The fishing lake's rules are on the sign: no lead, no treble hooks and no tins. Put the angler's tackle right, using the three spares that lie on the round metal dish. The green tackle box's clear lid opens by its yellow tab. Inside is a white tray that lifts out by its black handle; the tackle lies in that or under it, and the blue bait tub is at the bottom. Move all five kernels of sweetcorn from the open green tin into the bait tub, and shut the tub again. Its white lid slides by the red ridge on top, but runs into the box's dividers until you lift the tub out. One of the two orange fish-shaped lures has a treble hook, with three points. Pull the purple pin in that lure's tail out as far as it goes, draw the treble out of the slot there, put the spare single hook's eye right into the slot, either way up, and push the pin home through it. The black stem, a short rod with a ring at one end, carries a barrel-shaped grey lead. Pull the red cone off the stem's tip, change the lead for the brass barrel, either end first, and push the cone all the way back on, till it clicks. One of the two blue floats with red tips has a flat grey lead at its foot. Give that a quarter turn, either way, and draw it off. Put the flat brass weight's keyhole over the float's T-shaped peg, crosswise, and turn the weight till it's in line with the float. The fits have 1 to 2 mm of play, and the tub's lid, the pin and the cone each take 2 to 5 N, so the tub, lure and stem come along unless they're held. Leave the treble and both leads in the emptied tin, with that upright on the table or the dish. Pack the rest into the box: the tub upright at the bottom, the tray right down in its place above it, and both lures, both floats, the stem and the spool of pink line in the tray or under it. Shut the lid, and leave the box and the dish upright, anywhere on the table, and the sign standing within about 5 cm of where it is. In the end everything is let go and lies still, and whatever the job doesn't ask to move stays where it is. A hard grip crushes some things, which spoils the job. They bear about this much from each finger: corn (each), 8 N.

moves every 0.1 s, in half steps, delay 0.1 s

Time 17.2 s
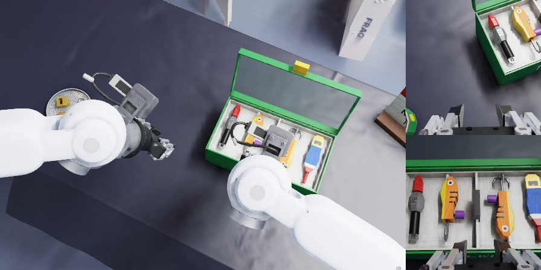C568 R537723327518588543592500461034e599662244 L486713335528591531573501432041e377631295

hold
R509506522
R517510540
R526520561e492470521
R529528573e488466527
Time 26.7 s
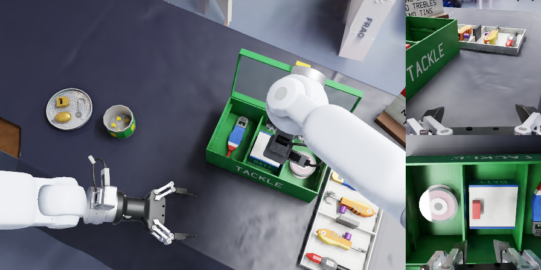C568 R550728345511597524408501539034e582615258 L503744301591542499499501400089e372648290

hold
R496514484500500500493
R490526472500500500493
R488546466498500501495
R491556469e520542500
R500556485e519552503
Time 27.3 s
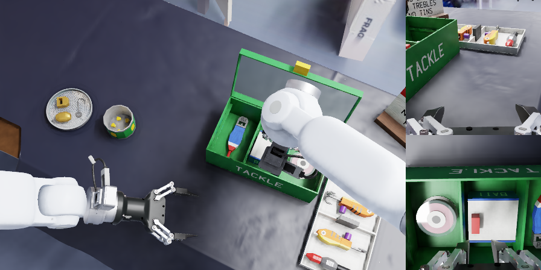C568 R548737339511597523408501539028e584619259 L503744301591543499499501400089e372648290

R500550500
R504532509
R505524507
R504514505e506524499
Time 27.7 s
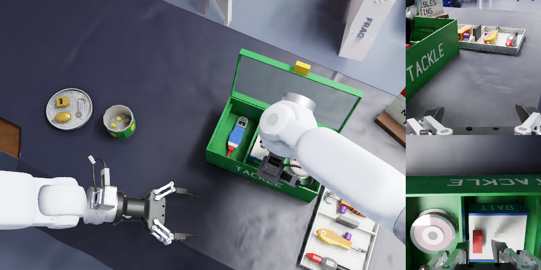C568 R548743340510597523408500539028e585625259 L503744301591543499499501400089e372648290

R503510503e510524498
R502504504501502502472
R503502503500502500472
R503500503502502499482
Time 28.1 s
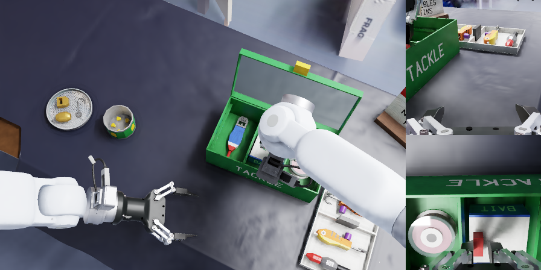C568 R549744340510597523408500540012e586628259 L503744301591543499499501400089e372648290

R501500502502500499489
R500500500500500500489
R500500500500500500489
hold
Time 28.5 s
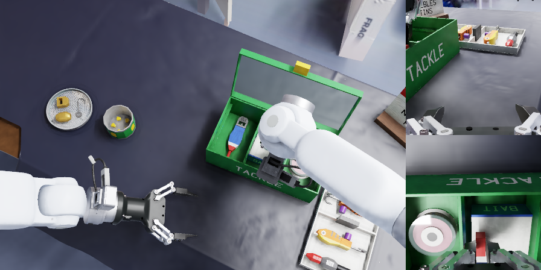C568 R549744340511597524408500540012e586627259 L503744301591543499499501400089e372648290

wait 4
R500478500
R500456500
R501434502
R499428503e516478480
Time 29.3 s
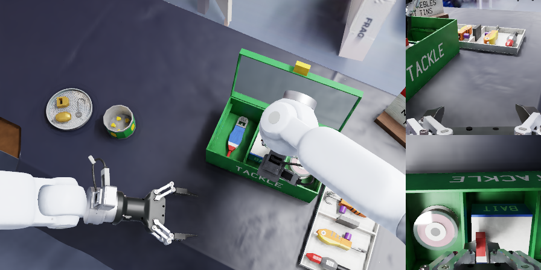C568 R549737340511597523408501540012e587624258 L503744301591543499499501400089e372648290

R497418503e517478480
R494412502
R486424488501494502490
R479442472501490502490
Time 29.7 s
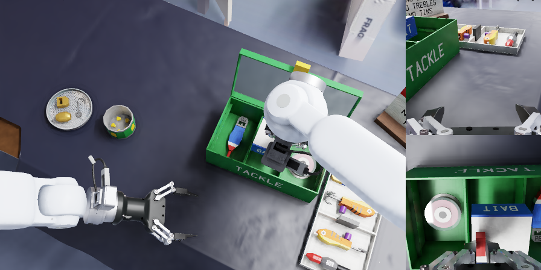C568 R548722339511597524408500539012e590618253 L503744301591543499499501400089e372648290

R458466437500484500490
R443476413500478500490
R431492395500472500490e531494465
R430500393500470500490e529502470
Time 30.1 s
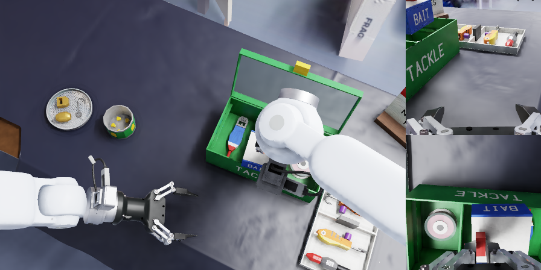C568 R539717324508596525404501526012e594614248 L503744301591543499499501400089e372648290

R428528392499470503490
R435546397498470501490
R450564415498476501490
R463572433498480501490
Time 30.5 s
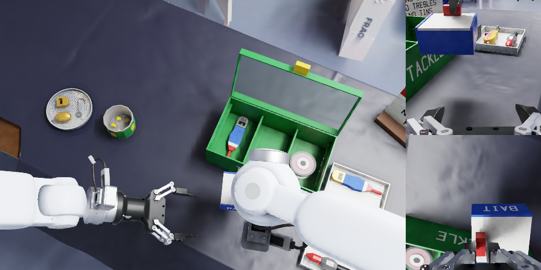C568 R526726305501596527400500505012e597619246 L503744301591543499499501400089e372648290

R481582460497490499490
R491588480e499566522
R499572492e503558516
R500552496
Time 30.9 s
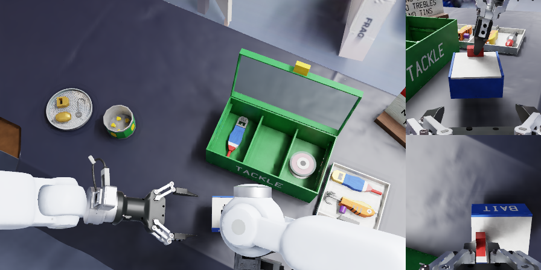C568 R524740300501597526400501502012e596626249 L503744301591543499499501400089e372648290

R501528502
R502520499
R501514502
R501512502
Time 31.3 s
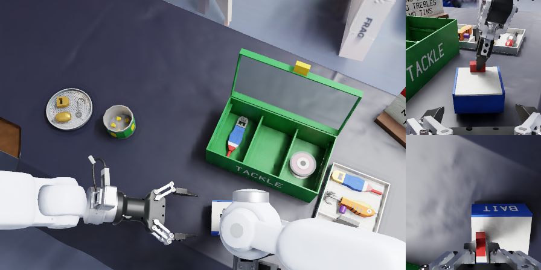C568 R524744301501597526400500502012e596630251 L503744301591543499499501400089e372648290

R503506501
hold
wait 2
L520510500
L541520500498502501500
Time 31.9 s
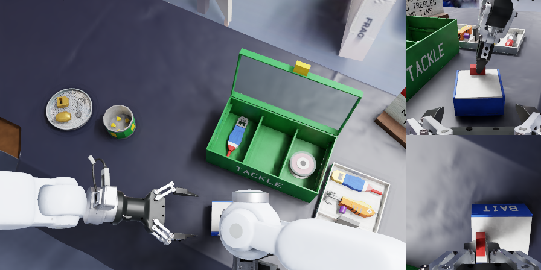C568 R524745301501597526400501502012e596631251 L504745301591542499499501400089e374650292

L554526499
L556526504
L542520502
L527514502
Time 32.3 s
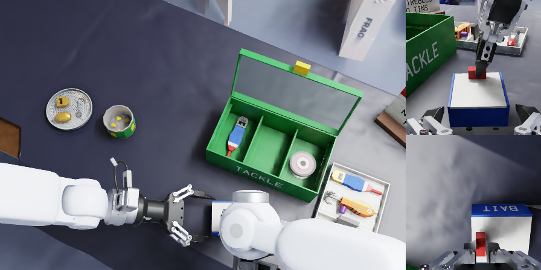C568 R524745301501597526400501502012e596631251 L515750300590543498497500400089e381654298

L513508505
L509504505e502510499
L502502506500500500474e496508495
L500500504500500500474
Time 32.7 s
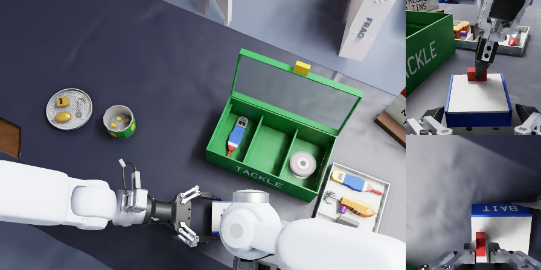C568 R524745301501597526400501502012e596631251 L517751300590543497497500400078e383656300

L499500507503500501481
L501500502500500500490
L500500500500500500490
L498500501500500500490
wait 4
R513500501
R530500500
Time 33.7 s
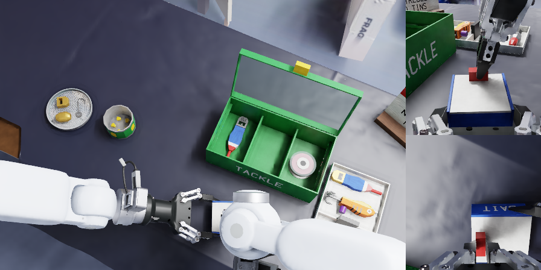C568 R525745301501597526400500502012e598630249 L517751301590543498497500400074e383656299

R543500499
R545500498
R547500497
R547502497
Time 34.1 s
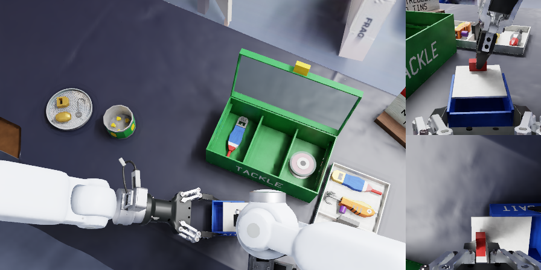C568 R534745301501597526400500502012e602629244 L517751301590543498498500400074e383656299

R540502498
R534500498
R527500497
R523502497e515506478
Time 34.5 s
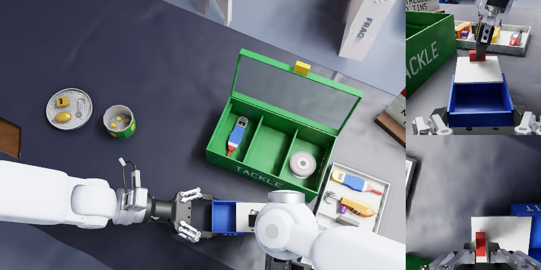C568 R539745300500597526400500502012e604629240 L517751301590543498497500400074e383656299

R517502499e512508486
R513502501
R513502501
R513502501
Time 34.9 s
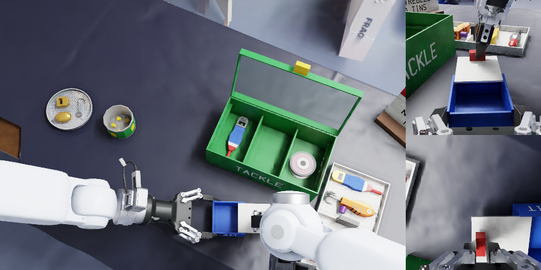C568 R539745300499597526400499502012e605630239 L517751301590543498497500400074e383656299

R513502501
R513502501
R513502501
R513502501
R507502501
R501502502
L499502503500500500517
L499502503500500500517
L501500502500500500514
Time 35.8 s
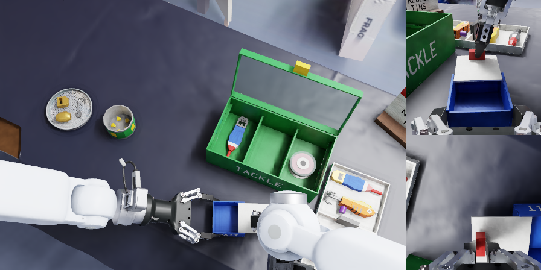C568 R539745300501597526400501502012e605630239 L516751301590543497497500400087e383656299

L503496501
L503496501
L503496501
L503496501
L482488503
L460478504
